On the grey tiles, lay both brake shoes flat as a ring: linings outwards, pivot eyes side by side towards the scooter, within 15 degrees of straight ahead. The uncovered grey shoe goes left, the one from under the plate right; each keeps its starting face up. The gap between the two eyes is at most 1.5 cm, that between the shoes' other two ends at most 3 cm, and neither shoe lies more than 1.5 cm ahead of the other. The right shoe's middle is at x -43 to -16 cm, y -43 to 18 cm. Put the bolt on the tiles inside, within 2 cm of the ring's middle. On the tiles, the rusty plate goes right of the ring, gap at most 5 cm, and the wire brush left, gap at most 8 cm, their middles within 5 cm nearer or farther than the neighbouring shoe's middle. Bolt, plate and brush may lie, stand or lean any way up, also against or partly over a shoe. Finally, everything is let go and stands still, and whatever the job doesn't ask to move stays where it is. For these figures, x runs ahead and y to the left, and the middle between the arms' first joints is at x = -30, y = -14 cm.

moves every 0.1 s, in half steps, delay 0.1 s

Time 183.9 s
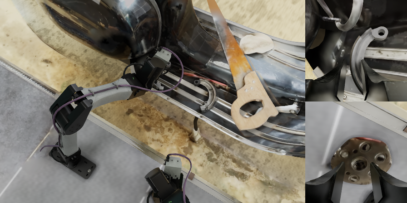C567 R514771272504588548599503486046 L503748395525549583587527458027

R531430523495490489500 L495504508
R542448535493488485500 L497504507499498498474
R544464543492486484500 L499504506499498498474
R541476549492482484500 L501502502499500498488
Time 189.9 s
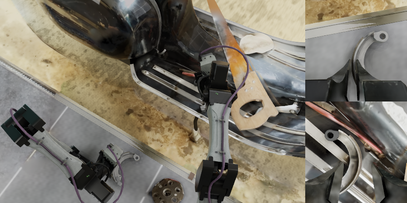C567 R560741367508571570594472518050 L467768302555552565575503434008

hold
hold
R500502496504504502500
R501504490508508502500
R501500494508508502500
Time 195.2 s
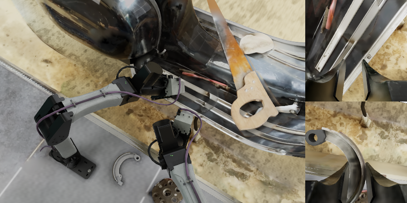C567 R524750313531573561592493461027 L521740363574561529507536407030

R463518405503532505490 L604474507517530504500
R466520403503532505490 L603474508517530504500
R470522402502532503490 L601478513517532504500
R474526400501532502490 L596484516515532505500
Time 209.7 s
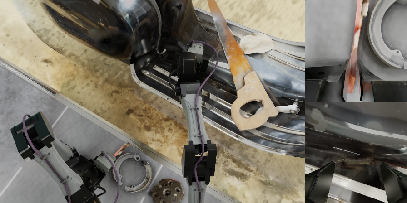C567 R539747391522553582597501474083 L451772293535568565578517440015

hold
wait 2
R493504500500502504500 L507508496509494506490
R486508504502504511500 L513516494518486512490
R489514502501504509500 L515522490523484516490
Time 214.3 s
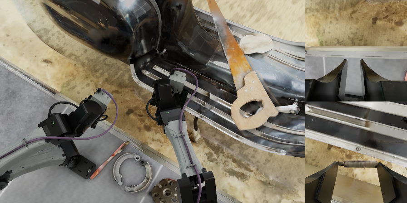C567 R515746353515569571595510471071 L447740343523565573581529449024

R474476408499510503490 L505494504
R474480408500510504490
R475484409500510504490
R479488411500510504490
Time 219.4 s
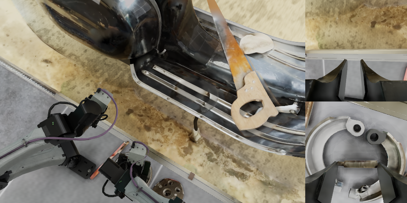C567 R481777287513585551596502472071 L448739343525563574581528449024

R491512508
R493510507496500498514
R493510507496500498509
R493510507496500498508
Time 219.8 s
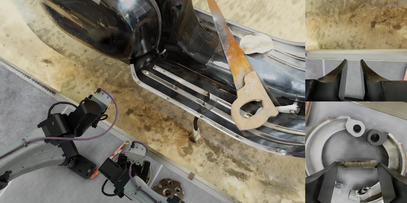C567 R480778287513585550596501472076 L448739343525563574581528449024

R495510503
R500508500
R501504497
hold
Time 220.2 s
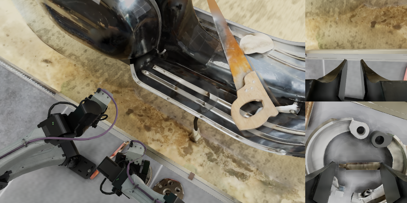C567 R480779288514586550596500472080 L448739343525563574581528449024

R499476498504498507500
R499452498509498513500
R508420497510498515500
R516396495510500515500
R548402486505500508500
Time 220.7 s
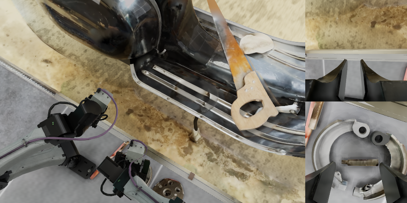C567 R479773288510584553596505473080 L448739343525563574581528449024

R577416483
R600424481
R608432476
R610444464493496497500
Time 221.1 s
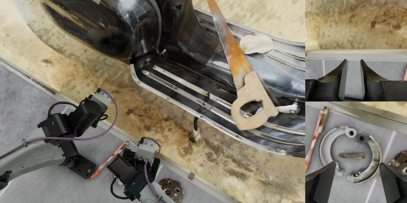C567 R488757288507582556595511472080 L448739343525563574581528449024

R611452462492494495500
R608454461492494495500
R605452460492494495500
R598454460492492495500
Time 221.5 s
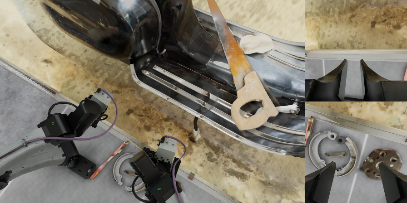C567 R505746286509582556595510470080 L448739343525563574581528449024

R589452464493492497500
R553464475496490500500
R521474484499490503500
R501488490500490504500
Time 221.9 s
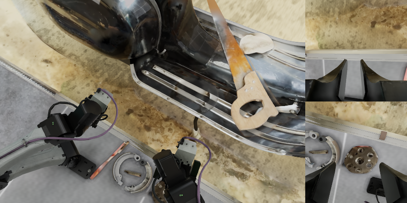C567 R519740282512584553595506469080 L448739343525563574581528449024

R497492495502492506500
R496490498504496507500
R496490500505498508500
R496490500506500506500
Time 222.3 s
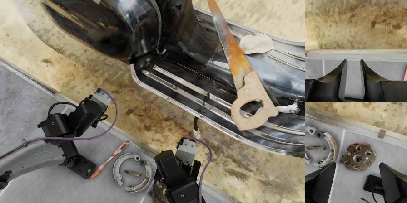C567 R519740281510585552596505473080 L448739343525563574581528449024

R497492502505500504500
R498496504
R498500504
R498500504
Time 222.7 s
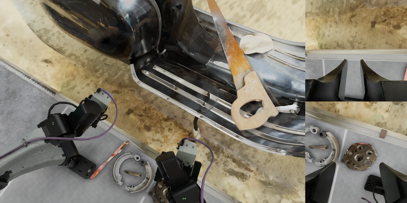C567 R519739280508584553596507473080 L448739343525563574581528449024

R500500504
R500500504
R499500506
R498500504
R498500504
R498500504
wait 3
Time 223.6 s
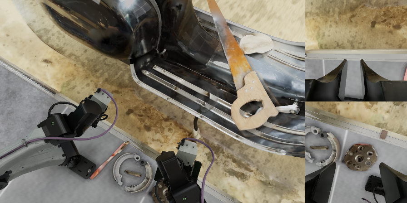C567 R519739281508584554596508473080 L448739343525563574581528449024

hold
hold
hold
hold
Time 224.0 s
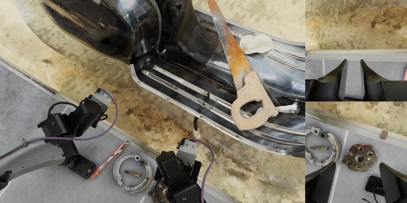C567 R519739281508584554596508473080 L448739343525563574581528449024

hold
hold
hold
hold
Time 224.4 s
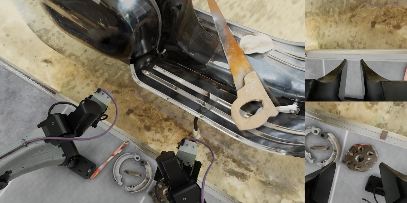C567 R519739281508584554596508473080 L448739343525563574581528449024

hold
hold
hold
hold
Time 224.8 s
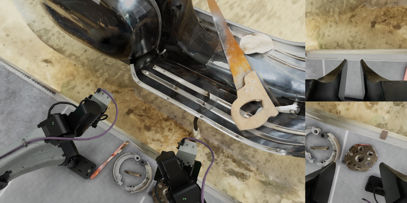C567 R519739281508584554596508473080 L448739343525563574581528449024

done
